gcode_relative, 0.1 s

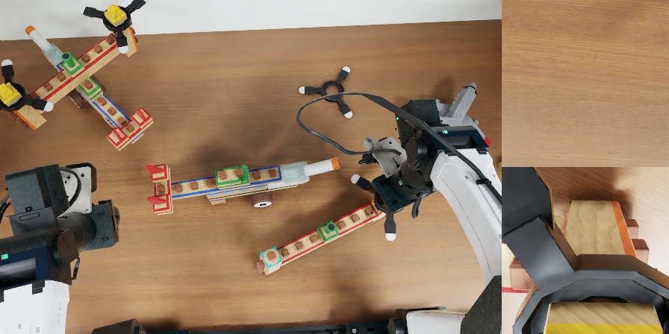R 253 -247 127, 0 1 -100, 39 -92 -1, 31. L 216 282 208, 42 5 -91, 11 -99 0, 55. Camera 30 27 893, 36 -1 -93, -5 -100 -1

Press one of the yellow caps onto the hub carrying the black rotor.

T1 G91 G1 X-2.2 Y-0.9 Z-0.8 A0.3 B-0.1 C-0.2 S0.0
T2 G91 G1 X0.0 Y0.0 Z0.0 A0.0 B0.0 C0.0 S55.6
